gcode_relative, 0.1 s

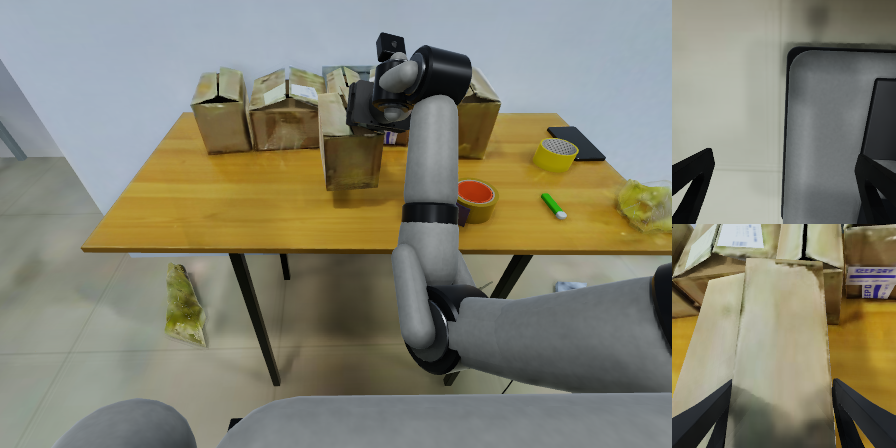R 655 -1 195, 78 27 -56, 16 -96 -24, 59. L 172 239 -340, 15 1 -99, 1 -100 0, 89. Base. Camera 63 58 481, 72 -1 -69, -1 -100 0

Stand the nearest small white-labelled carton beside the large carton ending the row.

T1 G91 G1 X0.7 Y-14.0 Z2.6 A0.1 B-0.1 C-0.5 S54.0
